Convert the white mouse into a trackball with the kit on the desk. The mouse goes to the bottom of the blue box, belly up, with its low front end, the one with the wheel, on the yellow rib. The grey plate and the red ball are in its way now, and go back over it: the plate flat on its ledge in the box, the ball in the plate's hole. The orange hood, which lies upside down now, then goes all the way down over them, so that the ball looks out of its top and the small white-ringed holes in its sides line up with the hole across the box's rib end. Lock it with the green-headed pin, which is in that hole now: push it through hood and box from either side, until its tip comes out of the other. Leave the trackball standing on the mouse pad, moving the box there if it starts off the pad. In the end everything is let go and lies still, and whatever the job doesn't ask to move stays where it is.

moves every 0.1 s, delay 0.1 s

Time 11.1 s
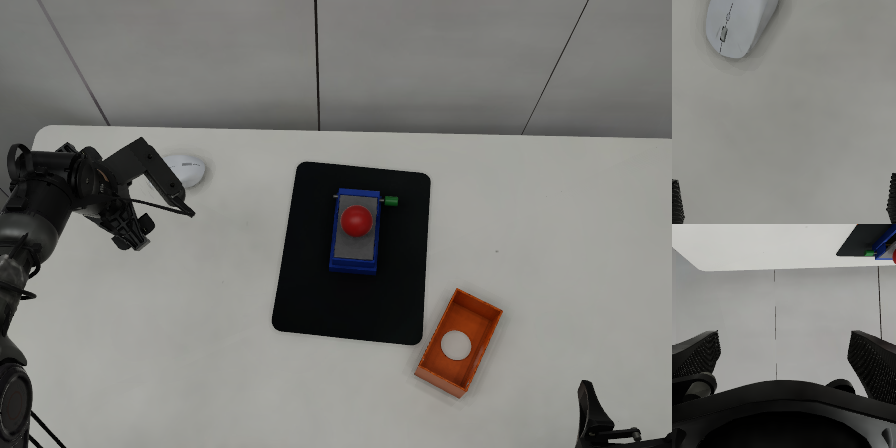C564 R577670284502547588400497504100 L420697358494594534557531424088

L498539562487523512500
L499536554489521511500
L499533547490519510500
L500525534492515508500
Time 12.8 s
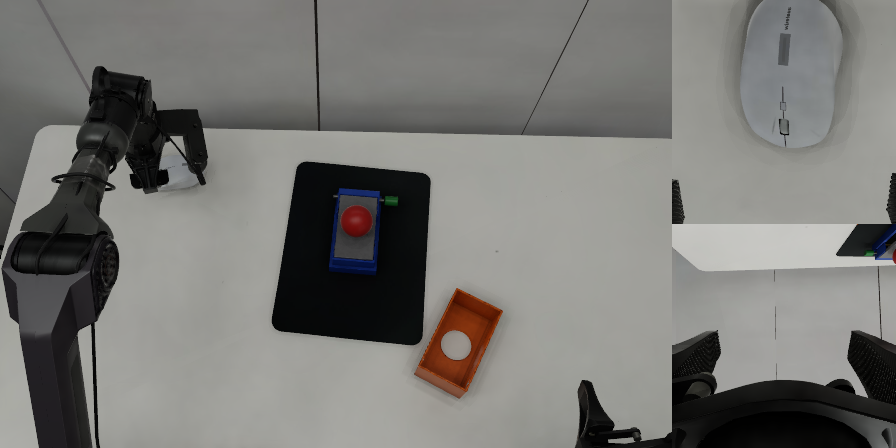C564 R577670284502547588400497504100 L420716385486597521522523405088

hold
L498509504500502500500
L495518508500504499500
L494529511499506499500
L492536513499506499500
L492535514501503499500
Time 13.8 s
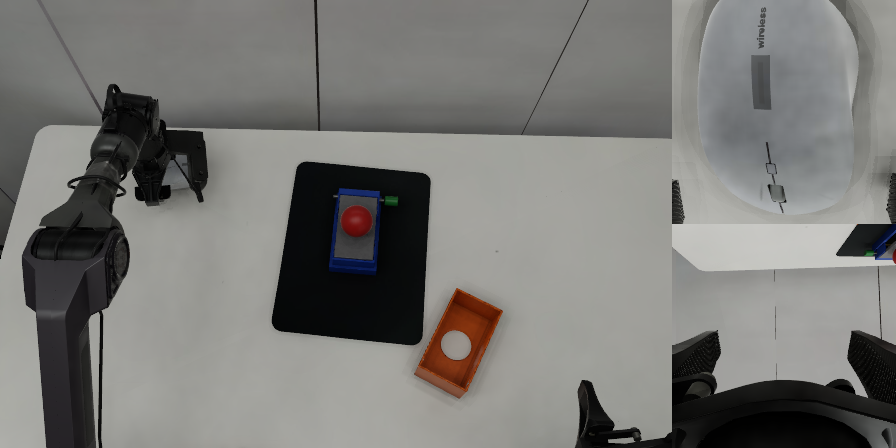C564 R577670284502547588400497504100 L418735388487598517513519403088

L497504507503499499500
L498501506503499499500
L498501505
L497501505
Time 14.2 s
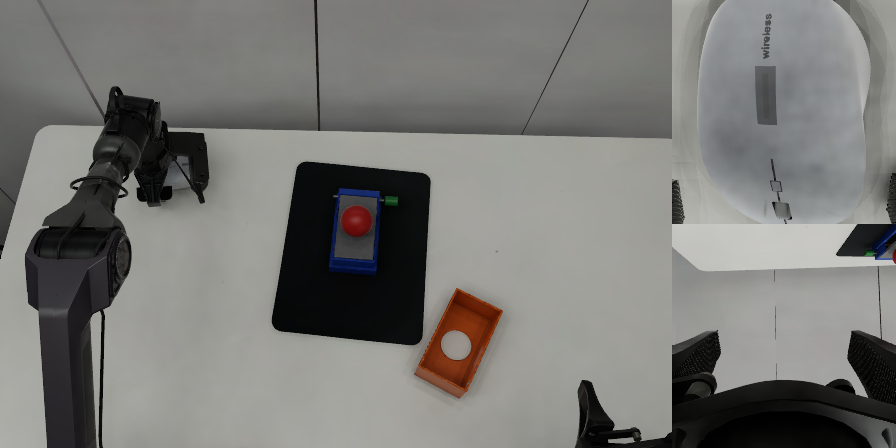C564 R577670284502547588400497504100 L418735388487597518513520403088

L497501505
L498501505
L498501503
L498501503
L498501502
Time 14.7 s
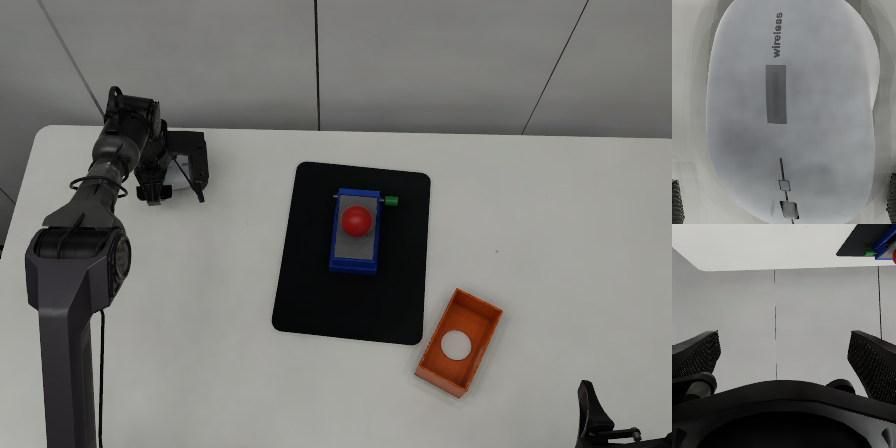C564 R577670284502547588400497504100 L417735389487597519513521403088

L499502501
hold
hold
L500501500500500499460
L500501500500500499460
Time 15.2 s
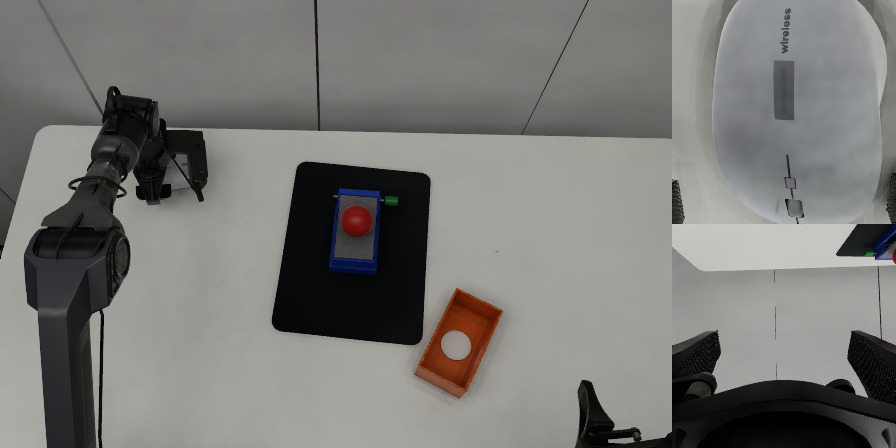C564 R577670284502547588400497504100 L417735390487597520514522403074

L500501499500500500471
L501499499499500500489
L501499499499500500489
L501499499499500500489
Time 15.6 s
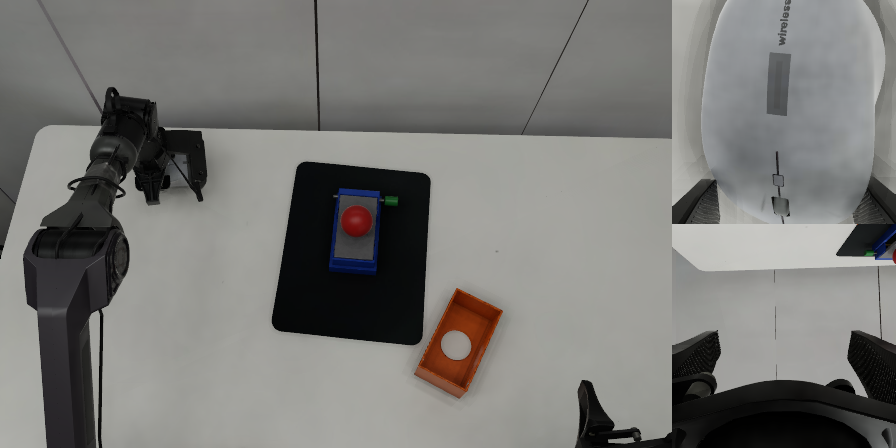C564 R577670284502547588400497504100 L417736390488597520514522404057

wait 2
L503489497500500500490
L506479497501501500490
L517465493504503499490
L528451491508504498490
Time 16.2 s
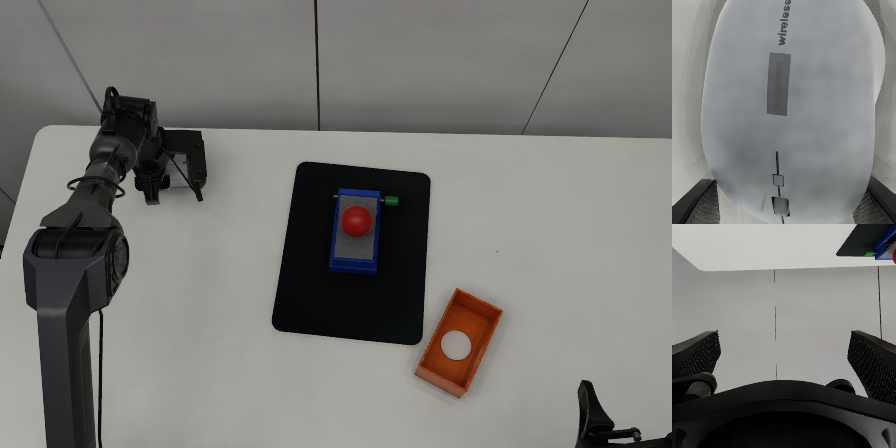C564 R577670284502547588400497504100 L417733389488597520514521403057

R490498502497497505488 L543442485514507497490
R480495504494494510488 L553438483520508496490
R467491506489490516494 L556438476525509494490
R458487507487487520500 L556438471527509492490
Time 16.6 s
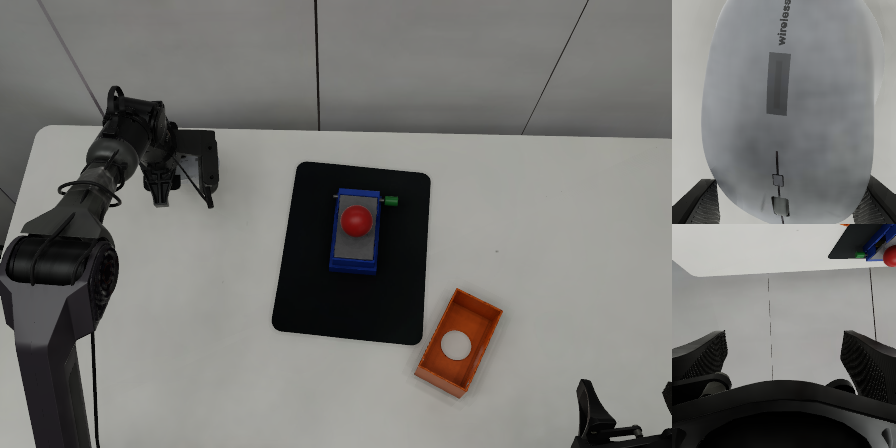C564 R572669285494552585401489500089 L431716381493594534507535406057

R451485508485485523500 L552437464529509490490
R448484508483484525500 L549437460530510489490
R446482507482484525500 L546438455531510487490
R445480507482485525500 L544439452532511486490
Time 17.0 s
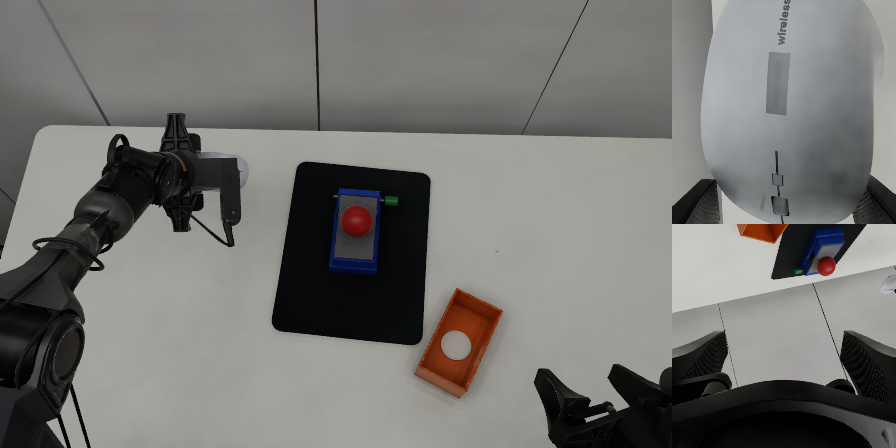C564 R556664288465560572408463487089 L446699367508580559501559420057

R444478506482485524500 L542442448532512484490
R443478505481485524500 L541443445532513482490
R442476504481486524500 L539445444531515482490
R442474505481487525500 L537446443530517481490
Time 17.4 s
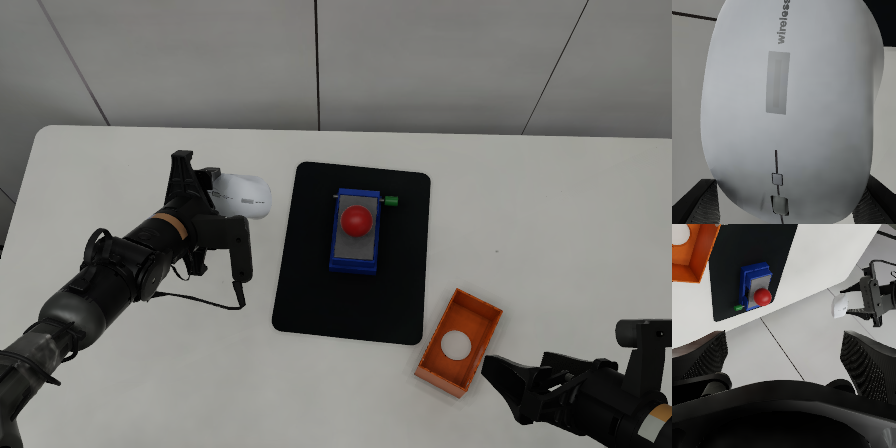C564 R539658290439561551424438483089 L457683348528555578505581441057

R441472505481487525500 L537448441529520481490
R440471505481487524500 L538449439529522481490
R440470504481487523500 L538450437527522480490
R441470503481488523500 L537451437526523481490
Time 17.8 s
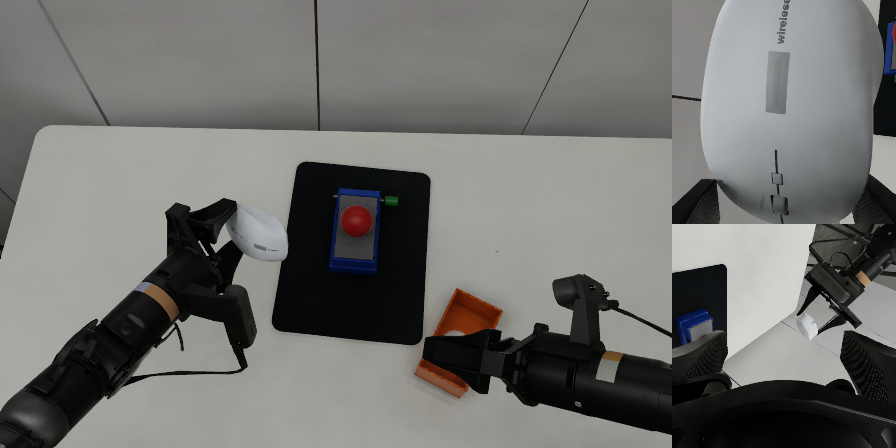C564 R520651291418551527445417489089 L468670330553525581510593465057

R446471502483489521500 L536451437524525482490
R450472502484490519500 L535452437523526483490
R460477502488492515500 L533454440521526485490
R468482502490494512500 L532458442519525486490
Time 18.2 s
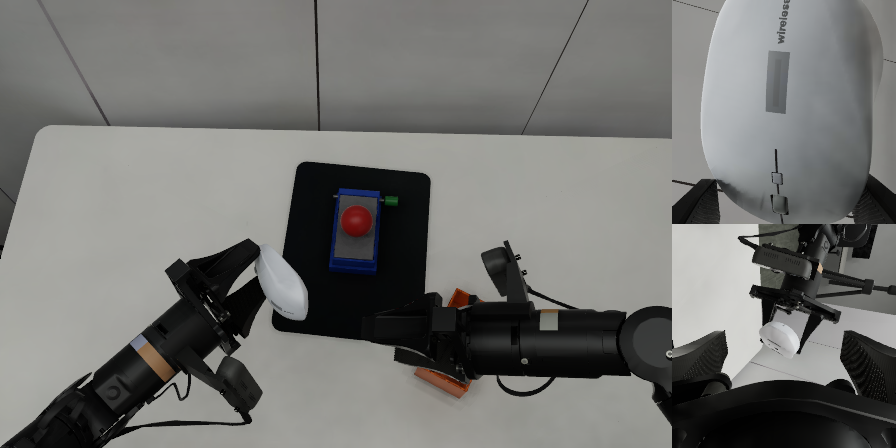C564 R504643291407536508464407502089 L479656311574496567519597484057

R479489503494497508500 L526464453515521488490
R486490502497498506500 L521470461512518491490
R492494502499499503500 L513479473508512494490
R495496503 L509484480506509495490
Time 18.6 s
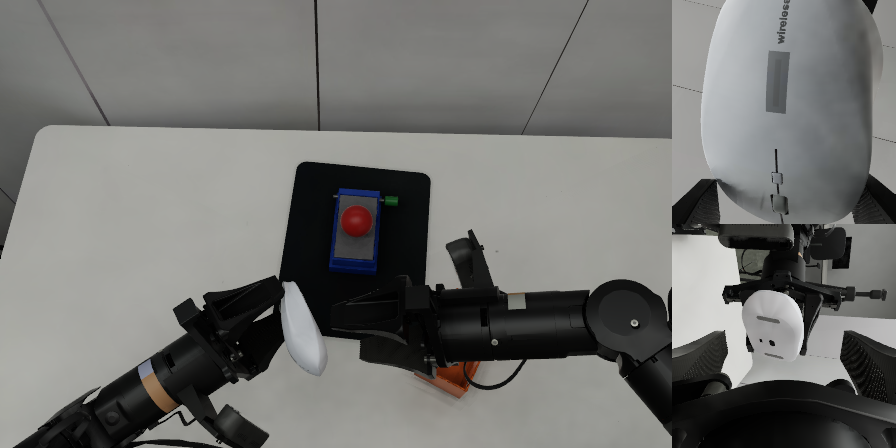C564 R499641291405530503470405506089 L486649300585483550525596491057

R497497503 L505487487504506496490
R497497503 L502488490503504496490
R498497502 L502490492502503496490
R498497502 L501490493502503496490
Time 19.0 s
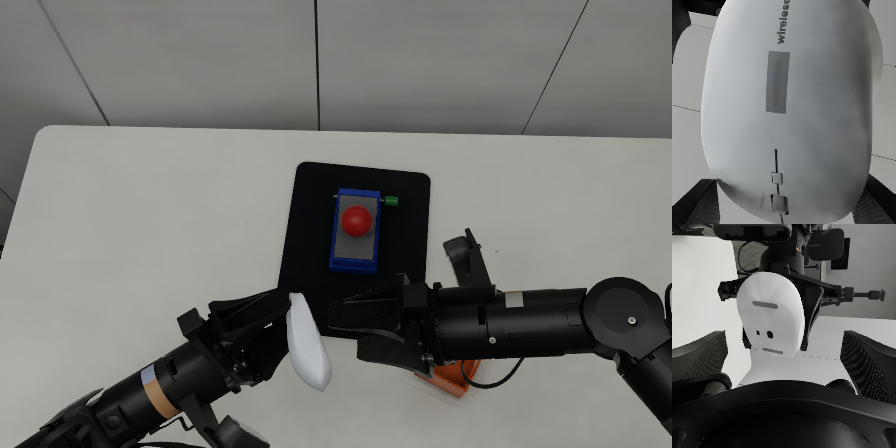C564 R498641292405530503470405506089 L487648298586482548525596492057

R498498501 L501490494502502496490
R499499501 L500490495502502496490
L500492495501502497490
L499493497
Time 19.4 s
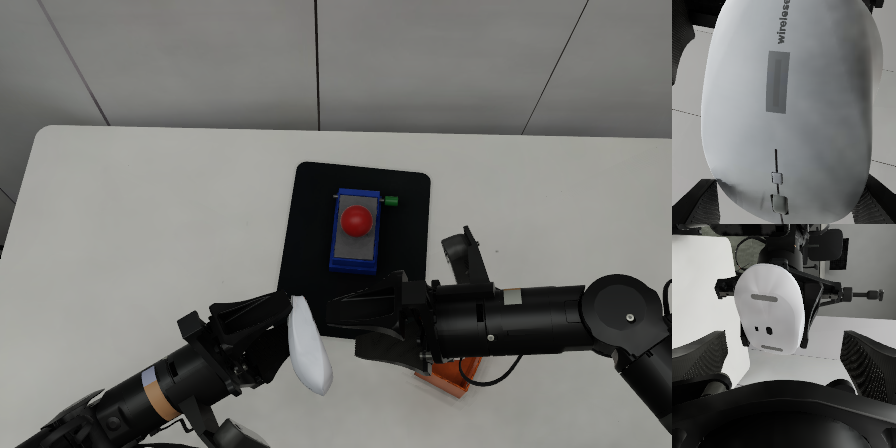C564 R498641292404529503471405506089 L487647297586479546527596493057

L500496498
L500497499
hold
hold
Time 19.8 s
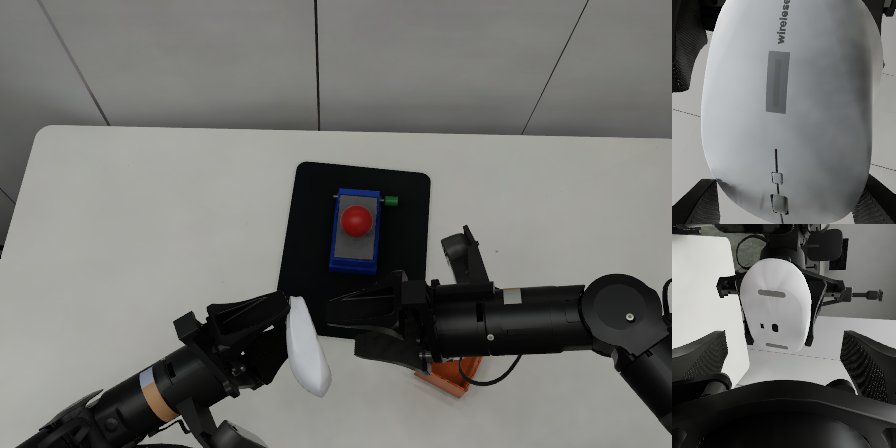C564 R498641292404529503471405506089 L487645296586478545528596492057

hold
hold
hold
R499502500498499504500
R499504500496498508500
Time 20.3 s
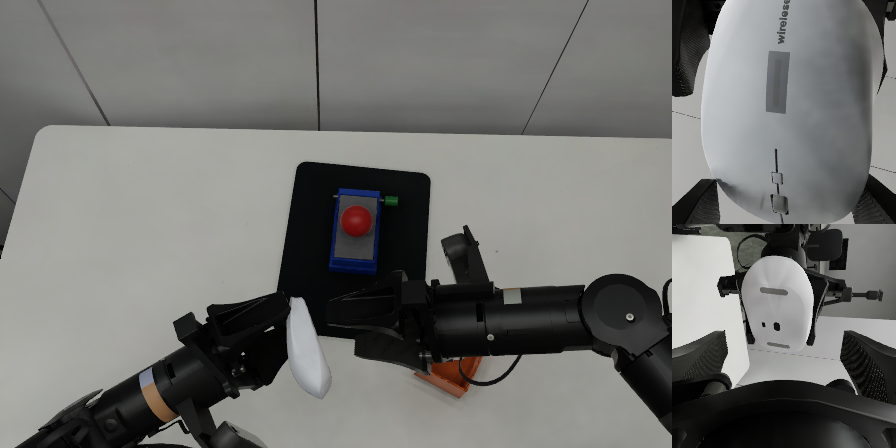C564 R498640292404528503472404506089 L487645296587478545528596493057

R497508499494497512500
R495511499493496514500
R491509497494496513500
R490507496495497510500
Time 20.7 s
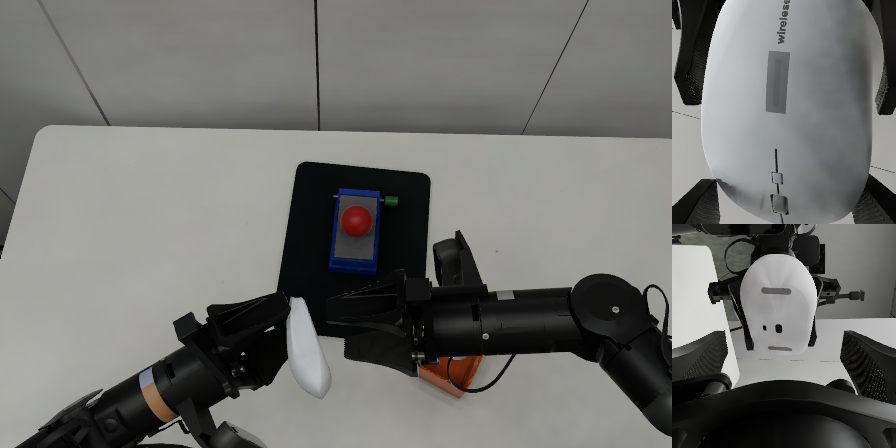C564 R496643293401515500485402511089 L487645296587478545528596493057

R491504495497497507500
R491503493498497504500
R491502493498498502500
R491503493
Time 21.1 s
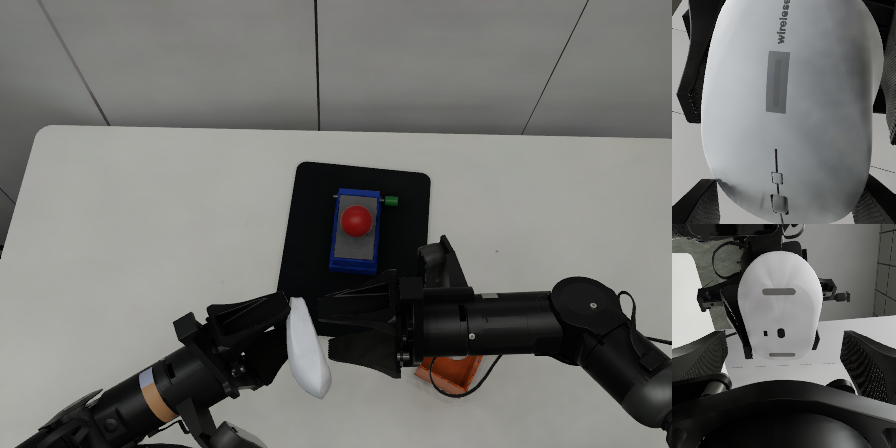C564 R493643292400509498491401513089 L487645296587478545528596493057

R492504495
R493504497
R494503497
R496503498
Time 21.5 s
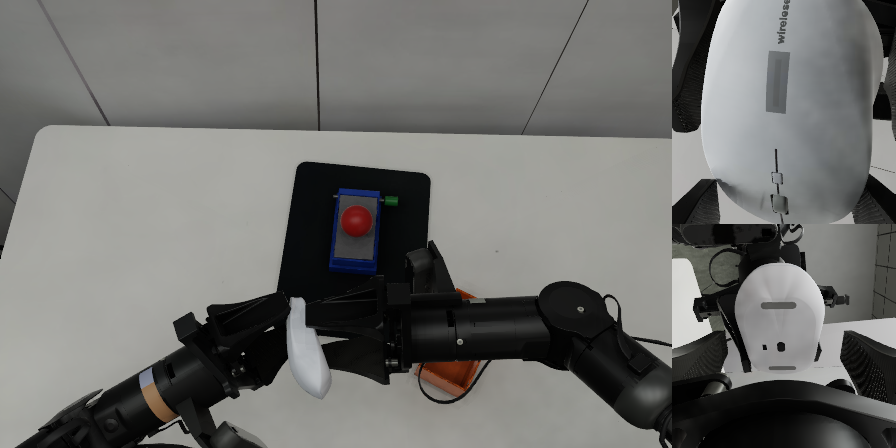C564 R490644291400509498491401514089 L487645296587478545528596493057

R498502498
R499501499
hold
R500501498
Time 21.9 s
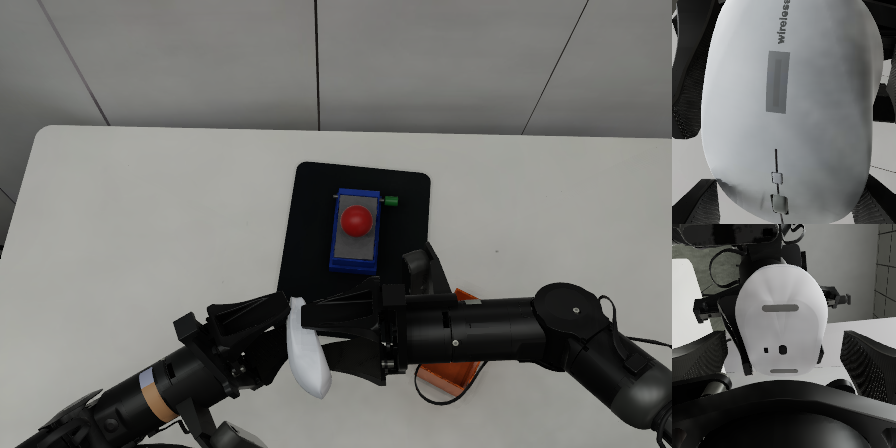C564 R490644291400509498491401514089 L487645296587478545528596492057

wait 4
R500501499500500500460
R500501499500500500460
R501501499500500500470
R501500500500500500488
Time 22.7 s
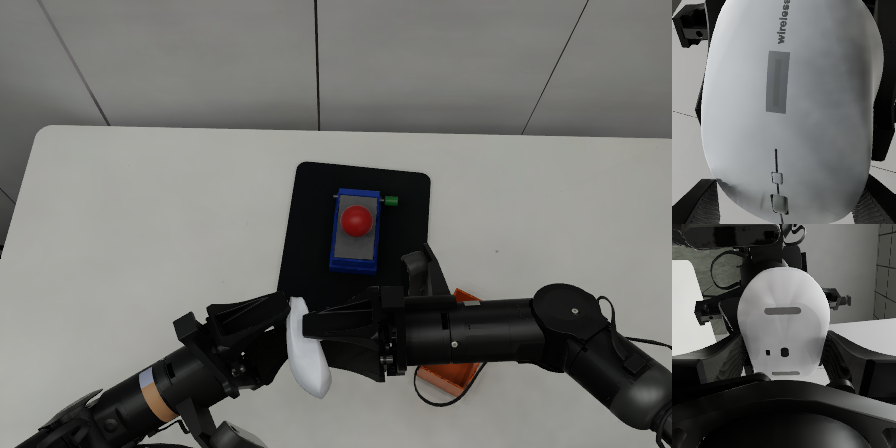C564 R490644291400509497491401514058 L487645296586478545528596493057

R501500500500500500488
R501500500500500500488
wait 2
L500501500500500500532
L500501500500500500532
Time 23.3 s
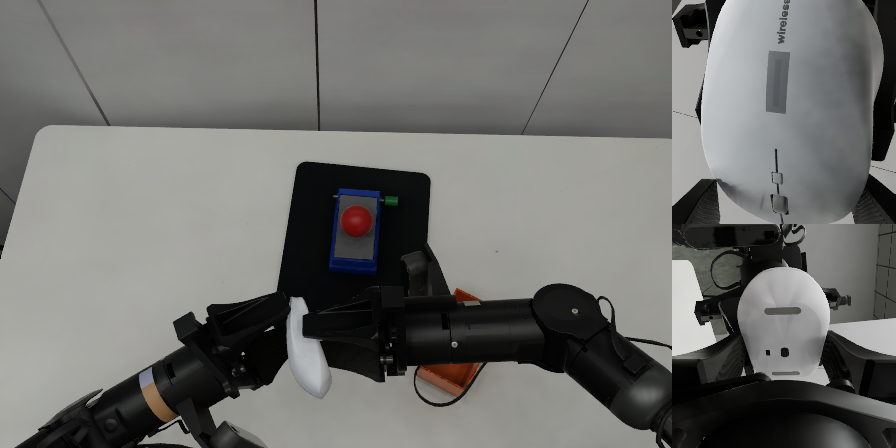C564 R490644291400509497491401514058 L487645296586478545528596492065

L500501500500500500522
R500498499
R499498499
R500498499
